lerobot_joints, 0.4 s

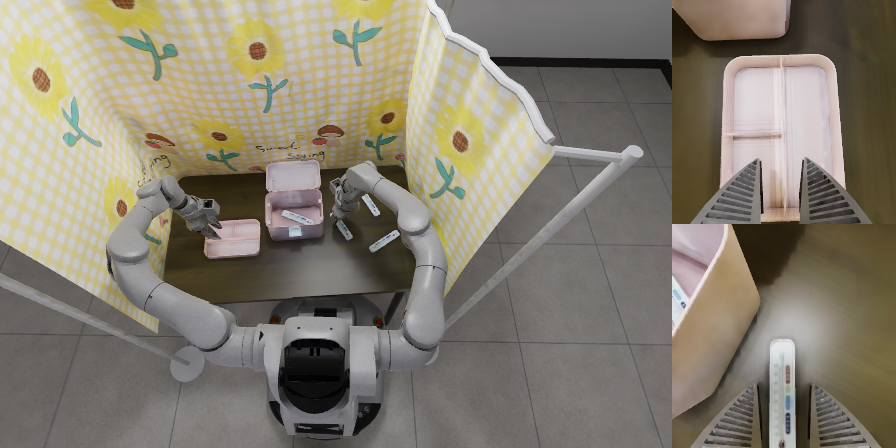R joints 16 -15 -107 -55 111 -61 -13, 600 -49 45, 15 12 -98, 55 -84 -2, 49. L joints -32 66 132 -69 -32 -5 -63, 508 423 85, 3 -26 -97, -100 -9 0, 39. Camera -155 -40 1425, 47 0 -88, 2 -100 1
{"right_j1.pos": 15.7, "right_j2.pos": -15.5, "right_j3.pos": -106.6, "right_j4.pos": -55.3, "right_j5.pos": 111.1, "right_j6.pos": -61.3, "right_j7.pos": -12.6, "right_grip.pos": 41, "left_j1.pos": -31.7, "left_j2.pos": 65.7, "left_j3.pos": 132.5, "left_j4.pos": -69.2, "left_j5.pos": -32.1, "left_j6.pos": -4.7, "left_j7.pos": -62.7, "left_grip.pos": 33}

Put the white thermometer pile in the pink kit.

{"right_j1.pos": 13.6, "right_j2.pos": -12.9, "right_j3.pos": -107.9, "right_j4.pos": -51.3, "right_j5.pos": 108.1, "right_j6.pos": -59.7, "right_j7.pos": -9.1, "right_grip.pos": 42, "left_j1.pos": -31.7, "left_j2.pos": 65.7, "left_j3.pos": 132.5, "left_j4.pos": -69.2, "left_j5.pos": -32.1, "left_j6.pos": -4.7, "left_j7.pos": -62.7, "left_grip.pos": 33}
